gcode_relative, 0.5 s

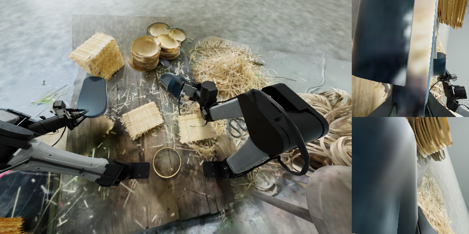R 446 -93 148, 90 28 -33, 42 -36 83, 7. L 272 452 157, 63 -65 -42, 26 -34 91, 20. Camera 57 7 631, 36 -1 -93, -1 -100 1

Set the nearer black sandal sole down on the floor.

T1 G91 G1 X11.2 Y13.6 Z16.3 A0.5 B-2.5 C11.5 S0.0
T2 G91 G1 X-12.7 Y3.0 Z18.7 A16.8 B-1.2 C-9.9 S0.0
